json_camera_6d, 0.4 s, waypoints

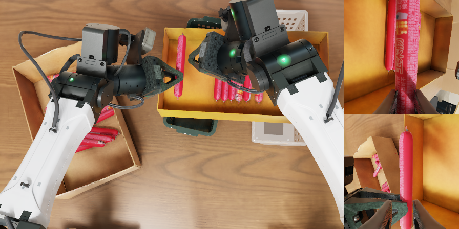R 49 -107 661, -57 -11 81, 78 22 58, 21. L 8 -76 700, 82 -10 56, 54 -19 -82, 16. Camera 875, -9 -21 -97
{"right": {"position": [0.049, -0.107, 0.661], "rotation": [0.239, -0.970, 0.037, 0.785, 0.215, 0.581], "gripper": 0.021}, "left": {"position": [0.008, -0.076, 0.700], "rotation": [-0.184, -0.978, 0.099, 0.542, -0.185, -0.820], "gripper": 0.016}}

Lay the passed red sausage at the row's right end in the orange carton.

{"right": {"position": [0.045, -0.106, 0.660], "rotation": [0.227, -0.973, 0.051, 0.775, 0.212, 0.595], "gripper": 0.020}, "left": {"position": [0.010, -0.074, 0.685], "rotation": [-0.183, -0.981, 0.065, 0.533, -0.155, -0.832], "gripper": 0.009}}
